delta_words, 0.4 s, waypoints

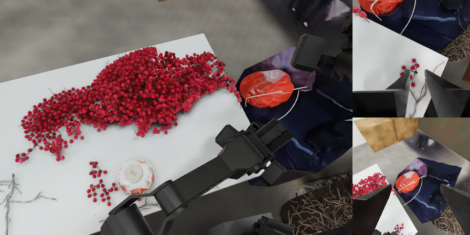R 326 397 337, 22 67 70, 95 2 -32, 86. L 213 684 233, 32 88 34, 73 1 -69, 25. Camera 742, 0 89 46, 100 0 0

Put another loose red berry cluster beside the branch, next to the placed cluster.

R right 0 tipaway 0 L left 140 up 46 near 38 tipnear 1 ccw 13 tipleft 1 open 17
